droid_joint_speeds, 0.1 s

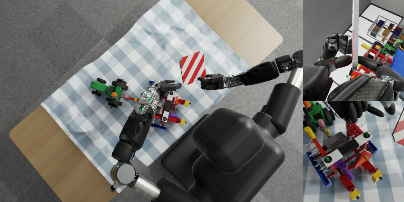R joints -31 -82 53 -118 -125 -18 14, 292 -171 158, 56 70 44, 58 5 -81, 5, tips 18 37 142, 1 68 136, -2 40 81, -17 39 79, -33 39 78. L joints -124 42 -94 -85 139 45 11, 340 -74 241, -30 -91 -29, 60 6 -80, 39, tips 6 20 147, 21 83 137, 14 40 79, 28 40 75, 44 41 72. Camera 292 112 1104, 7 -7 -99, -70 -72 0

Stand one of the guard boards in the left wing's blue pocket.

[0.00, 0.00, 0.00, 0.00, 0.00, 0.00, 0.00, 1.00, 0.000, 0.000, 0.000, 0.000, 0.000, 0.000, 0.000, 0.000, 0.000, 0.000, 0.000, 0.000, 0.000, 0.000, 0.000, 0.00, 0.00, 0.00, 0.00, 0.00, 0.00, 0.00, 0.62, 0.000, 0.000, 0.000, 0.000, 0.000, 0.000, 0.000, 0.000, 0.000, 0.000, 0.000, 0.000, 0.000, 0.000, 0.000]
